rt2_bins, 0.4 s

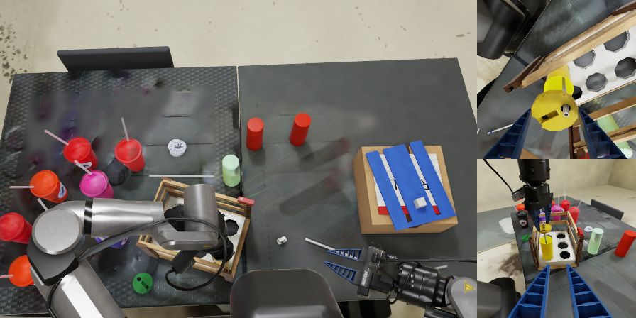R 218 -188 316, 37 87 -34, 92 -40 0, 23. L 277 83 226, -3 -6 -100, 75 66 -6, 60. Camera 67 30 1308, 38 -1 -92, -3 -100 -1

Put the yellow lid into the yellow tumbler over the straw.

0 128 128 128 128 128 128 195 129 128 125 128 130 127 206
